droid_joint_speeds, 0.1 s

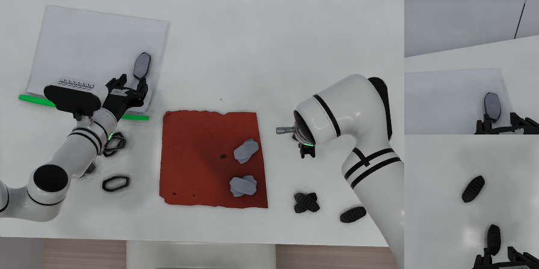R joints 46 85 -135 -63 71 69 115, 351 -275 44, 1 0 -100, -100 -10 -1, 30. L joints -64 -103 -5 -73 -7 48 67, 460 77 50, 66 -12 -74, -18 -98 0, 37. Camera 282 -191 843, 9 14 -99, 3 -99 -14

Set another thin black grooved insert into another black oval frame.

[0.00, 0.00, 0.00, 0.00, 0.00, 0.00, 0.00, 0.49, 0.02, 0.01, 0.00, -0.03, 0.02, 0.00, 0.00, 0.43]
